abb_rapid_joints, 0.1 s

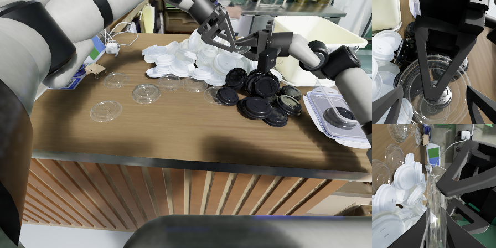R joints -22 38 -4 -107 -19 -48 -43, 564 -67 164, 37 91 -19, 7 18 98, 12. L joints -73 22 -45 -73 32 26 -81, 565 -57 173, -19 -74 -65, -98 19 7, 72. Torso joints 697. Base. Camera 64 62 373, 70 0 -72, 1 -100 1
T_ROB_R: MoveAbsJ [-22.5,38.0,-4.1,-106.9,-18.8,-48.5,-42.9], vmax, fine, tool0;
T_ROB_R: g_MoveTo 11.7;
T_ROB_L: MoveAbsJ [-73.3,22.4,-44.9,-72.7,32.1,26.5,-80.9], vmax, fine, tool0;
T_ROB_L: g_MoveTo 72.5;
Set_torso [697.2];
Set_base [0.0,0.0,0.0];

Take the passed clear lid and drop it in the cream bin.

T_ROB_R: MoveAbsJ [-22.5,38.0,-4.3,-106.8,-18.8,-48.3,-42.9], vmax, fine, tool0;
T_ROB_R: g_MoveTo 7.8;
T_ROB_L: MoveAbsJ [-73.3,22.4,-45.0,-72.5,32.2,26.5,-80.6], vmax, fine, tool0;
T_ROB_L: g_MoveTo 70.2;
